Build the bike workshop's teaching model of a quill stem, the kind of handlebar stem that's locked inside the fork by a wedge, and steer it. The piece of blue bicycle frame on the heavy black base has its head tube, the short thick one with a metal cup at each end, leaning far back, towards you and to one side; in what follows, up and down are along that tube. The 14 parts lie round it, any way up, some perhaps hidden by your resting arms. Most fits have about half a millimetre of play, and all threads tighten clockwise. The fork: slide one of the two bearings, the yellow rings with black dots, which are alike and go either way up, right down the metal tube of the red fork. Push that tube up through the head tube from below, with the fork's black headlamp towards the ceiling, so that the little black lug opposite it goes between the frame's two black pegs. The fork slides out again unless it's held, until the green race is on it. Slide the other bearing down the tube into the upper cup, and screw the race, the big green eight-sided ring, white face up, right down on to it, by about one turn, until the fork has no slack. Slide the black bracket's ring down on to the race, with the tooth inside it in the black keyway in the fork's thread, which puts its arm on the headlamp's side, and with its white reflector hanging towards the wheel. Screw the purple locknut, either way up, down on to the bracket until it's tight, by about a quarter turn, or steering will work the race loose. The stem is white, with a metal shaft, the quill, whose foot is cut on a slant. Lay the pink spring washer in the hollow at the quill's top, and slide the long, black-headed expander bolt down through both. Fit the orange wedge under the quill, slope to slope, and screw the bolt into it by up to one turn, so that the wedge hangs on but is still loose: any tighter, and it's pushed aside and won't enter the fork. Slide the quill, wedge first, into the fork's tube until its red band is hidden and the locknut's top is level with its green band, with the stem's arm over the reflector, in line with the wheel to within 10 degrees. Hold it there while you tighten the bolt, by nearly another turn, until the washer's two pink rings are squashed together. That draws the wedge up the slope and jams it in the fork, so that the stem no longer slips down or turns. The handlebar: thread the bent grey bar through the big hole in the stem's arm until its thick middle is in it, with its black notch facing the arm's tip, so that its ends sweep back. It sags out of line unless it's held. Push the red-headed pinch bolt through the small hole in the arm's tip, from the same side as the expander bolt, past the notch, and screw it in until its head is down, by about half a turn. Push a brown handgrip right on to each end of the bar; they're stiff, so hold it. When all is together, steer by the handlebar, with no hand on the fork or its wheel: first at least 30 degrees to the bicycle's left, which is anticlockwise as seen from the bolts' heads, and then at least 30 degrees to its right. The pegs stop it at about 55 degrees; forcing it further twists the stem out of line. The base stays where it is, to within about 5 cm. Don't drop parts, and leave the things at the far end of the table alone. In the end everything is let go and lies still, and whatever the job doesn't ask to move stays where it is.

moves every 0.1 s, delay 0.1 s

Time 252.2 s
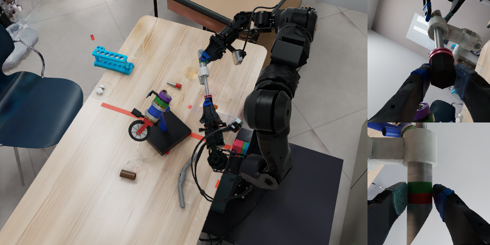C556 R513746477431522431505406466024e600720500 L519757447486469594528590534021e563742372

R501502498 L503500501
R502503498 L502500501
R502503498 L502500500
R505503498 L502500500
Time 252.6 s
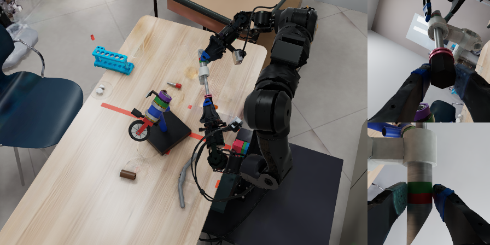C556 R513746477431522431505406466024e600720500 L519757447486469594528590534021e563742372

R507503498500497498490 L502500500
R509503499500496498490
R509503499500496498490
R508503499500497498490
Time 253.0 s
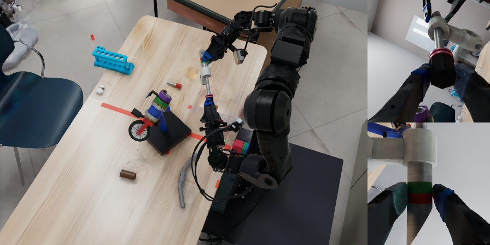C556 R515746477433522429505406466024e600720500 L520757447488469594528590533021e563742372

R509503499500498498490
R506503498 L498500499
R503503497 L497500499
R501501496 L497500499
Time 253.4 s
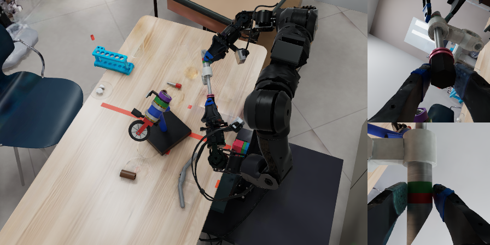C556 R516747477434522428504406467024e601719501 L521757447489469595529590533021e563742372

R500501495 L498500499
R500502494 L498500499
R500504494
R501505495
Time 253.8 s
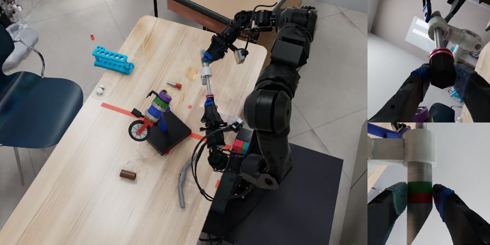C556 R515747476434522428505406466024e600720501 L520757447488469594528590533021e563742372

R503507496
R506506496
R507505496
R507503495
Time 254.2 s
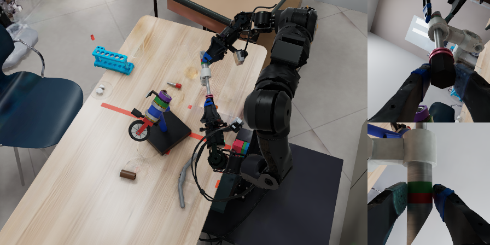C556 R515747476434522428505406467024e600720500 L520757447488469594528590533021e563742372

R505501495
R503502496e501503497
R502503496e500505496
R502504494
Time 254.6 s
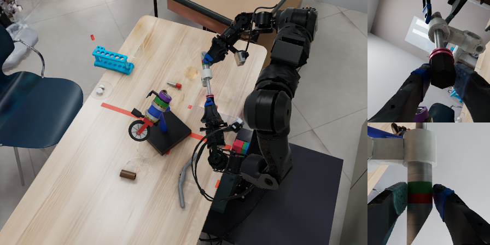C556 R516747475434522428505406467024e601721500 L520757447488469594529590533021e563742372

R504505491
R504505491
R506506489500497498490
R506507487500497498490
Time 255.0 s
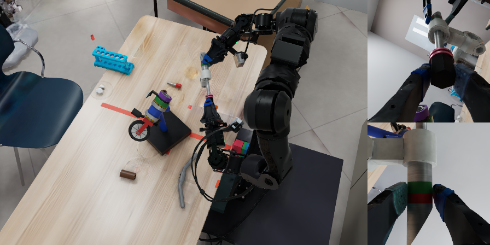C556 R515747474433522429505406466024e601722499 L520757447487469594529590533021e563742372

R507507486500497498490 L502500501
R500500500500500500490 L502500502
R500500500 L502499503
L502499503
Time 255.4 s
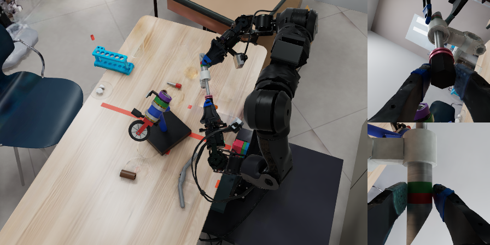C556 R514748473432522430505406466024e601722498 L519757446487469594528590534021e563742372

L502500502
hold
R503502501
R505503501500499499490
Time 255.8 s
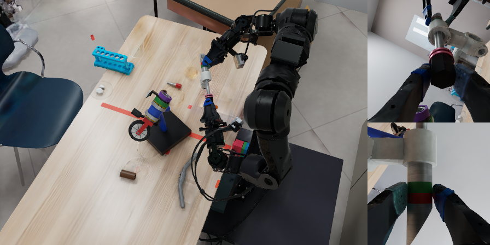C556 R515748473433522429505406466024e601722498 L520757447487469594528590533021e563742372

R506503502500497498490
R506504502
R506506501
R503504501
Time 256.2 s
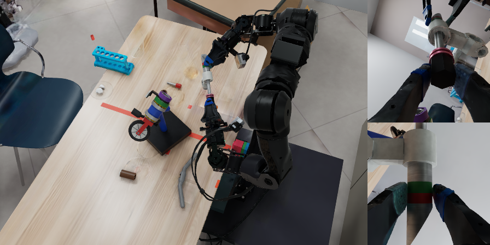C556 R516748473434521427506406467024e601722498 L520757447489469594528590533021e563742372

R502502500
R502501498
R502499498
R501499497
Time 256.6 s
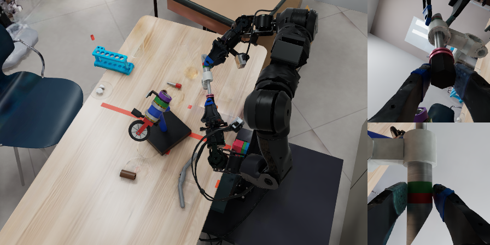C556 R516748473434522428505406467024e601722498 L520757447489469594529590533021e563742372

R500500496
R499502497
R499503498
R501505498
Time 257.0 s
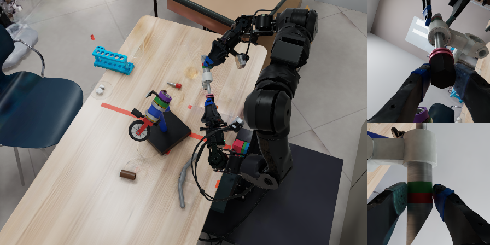C556 R516748472435522428504406467024e601722498 L520757447488469594529590533021e563742372

R503506499
R505504498
R505502498
R503502498
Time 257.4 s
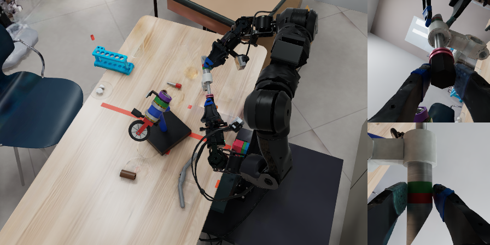C556 R516749471435522428505406467024e601722498 L520757447488469594528590533021e563742372

R500501498
R501502495
R502504493
R502504493
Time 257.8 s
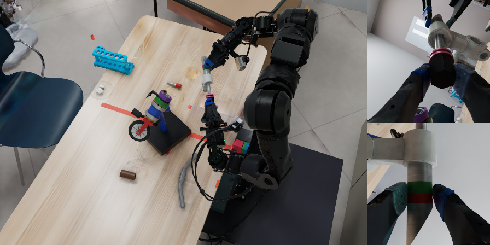C556 R516749470435522428505406467024e602722498 L520757447488469594529590533021e563742372

R502504493
R502504493
R502504493
R503504493
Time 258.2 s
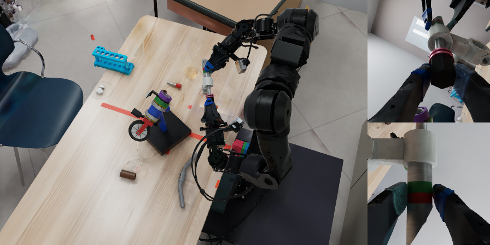C556 R517750467435522427505406467024e602723497 L520757447488469594528590533021e563742372

R502504493
R502504494
R502504494
R502504494
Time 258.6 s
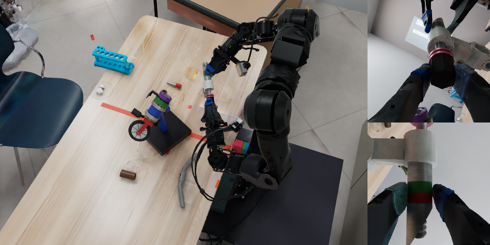C556 R517751465435522427505406467024e603724496 L520757447488469594528590533021e563742372

R502504494
R502504494
R502504494
R501504495
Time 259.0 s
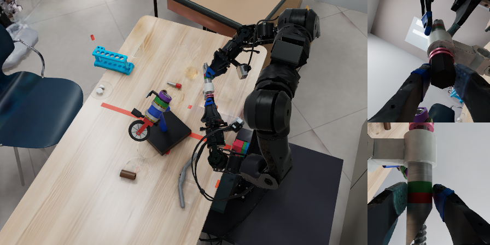C556 R517751463435522427506406467024e603724495 L520757447488469594528590533021e563742372

R501504494
R502504494
R502503495
R502504494
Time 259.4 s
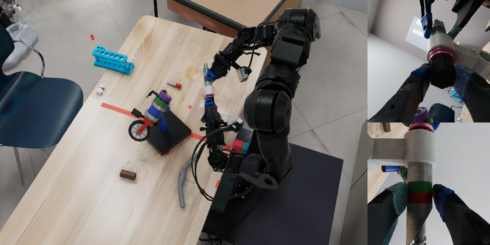C556 R518752461435522427506406467024e603725494 L520757447488469594528590533021e563742372

R502505492
R503505492
R504504493 L502499501
R505504494 L502499502
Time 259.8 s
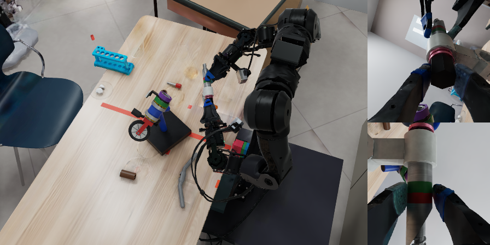C556 R517752460433522429505406466024e603725494 L519757446487469594528590533021e563742372

R505504494 L502498502
R505504494 L502498502
R505504494 L502498502
R505504495 L502498502
R505504495 L502498502
R505504495 L502498502
R505504494500498498520 L502498502
R505504495500498498520 L502498503
R503503496500499499515 L502498502
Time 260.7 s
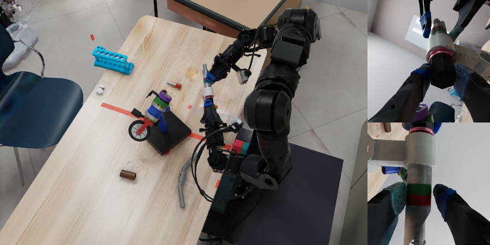C556 R519754457436523426505406467040e604725494 L519757447487470594528590533021e563742372

R497500503
R498499503
R498499503
R499500502
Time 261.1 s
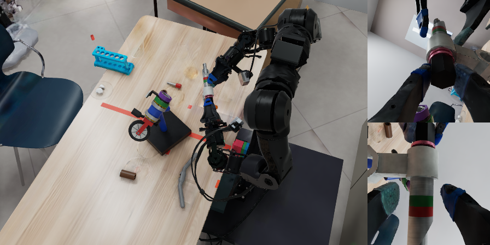C556 R519754457436523427505406467042e604725494 L520757447487469594528590533021e563742372

R505497509
R512495516
R520497523499501499500
R524498526497502497500
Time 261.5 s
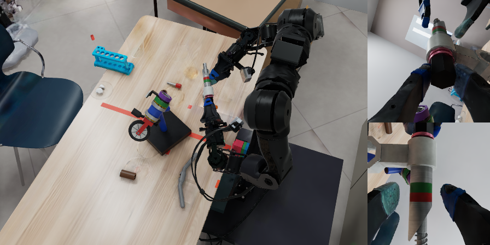C556 R521752462435521427505405468042e606723495 L520757447487469594528590533021e563742372

R517511519490508492500
R508521509483513488500
R505525503478515487500
R504526503478515487500e505516479
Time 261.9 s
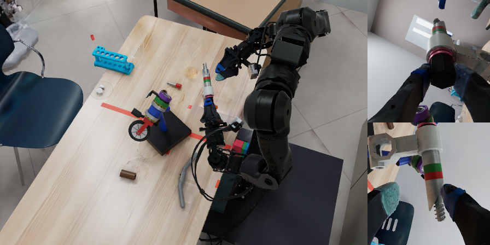C556 R526756468426515435490401490042e610721493 L520757447487469594528590533021e563742372

R504527503478515486500e505516478
R504526504478516486500
R505526504478516487500
R505526502478516487500
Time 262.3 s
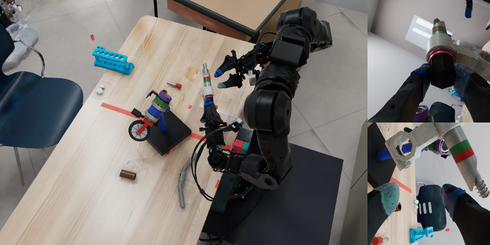C556 R527766471414511449473407525042e612726485 L520757447487469594528590533021e563742372

R505526502478515487500
R504526503478515487500
R504527503478515487500
R504526503478516487500
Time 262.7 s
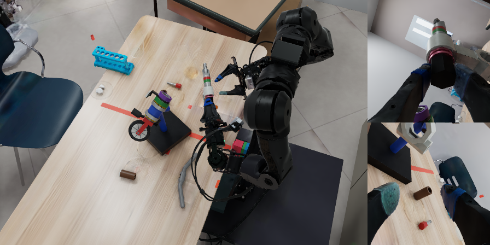C556 R529775472408513463468423555042e612729479 L520757447487469594528590533021e563742372

R504526503478516487500
R504525503478515487500
R505526503478515487500
R504525503479516487500
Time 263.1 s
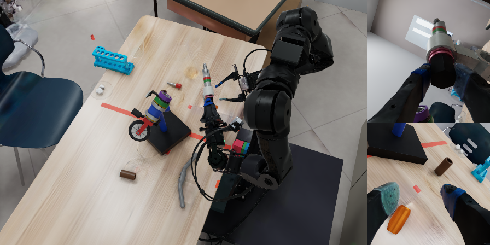C556 R530786473404523481473456585042e612732472 L520757447487469594528590533021e563742372

R504526504479516487500
R504525505478516488500
R504526505478516487500
R503524505479516488500
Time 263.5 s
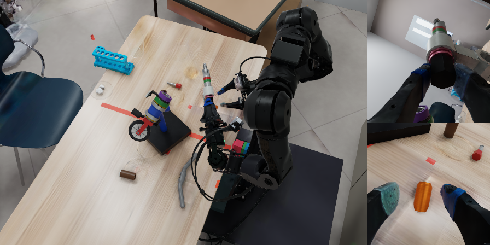C556 R532797474408538493489490599042e611734467 L520757447487469594528590533021e563742372

R500513504488510494500
R499504502497503498500
hold
hold
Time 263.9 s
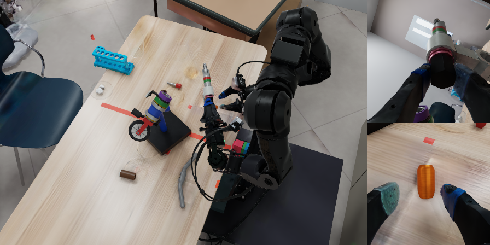C556 R533801475410543497497500600042e610735465 L520757447487469594528590533021e563742372

hold
hold
R492504503
R486508504
R485509503
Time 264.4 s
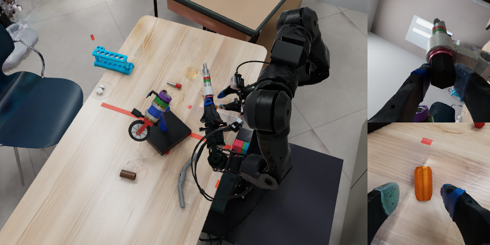C556 R530802477410543498498500600042e608736465 L520757447487469594528590533021e563742372

R492507499
R495507497
R495507497
R493506497
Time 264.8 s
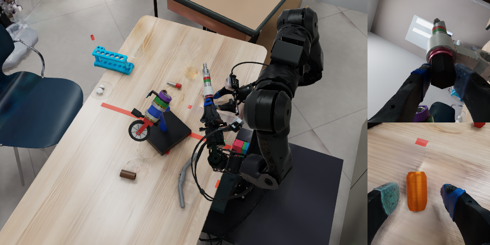C556 R527805477410543498498500600042e604739466 L520757447487469594528590533021e563742372

R494505498
R496505497
R496505497
R496506497
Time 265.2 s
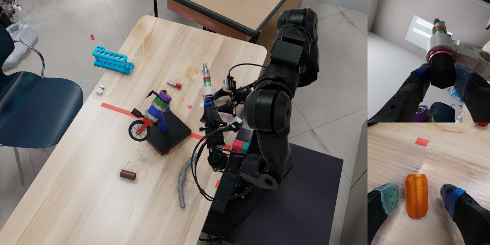C556 R525807477410543498498501600042e601740466 L520757447487469594528590533021e563742372

R497503497
R498502498
R499501498501499501460
R499500498501499501460
